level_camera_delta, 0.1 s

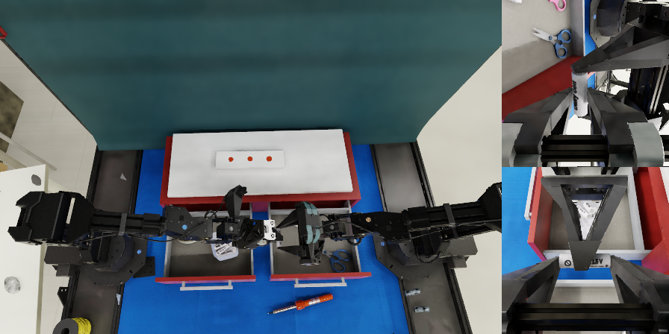R 75 802 157, -82 57 -1, -2 0 100, 48. L 67 807 157, 85 52 3, 52 -85 0, 12. Camera 1012, 0 91 41, 100 0 0

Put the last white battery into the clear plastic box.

R500500500500500500496 L500500500500500500495
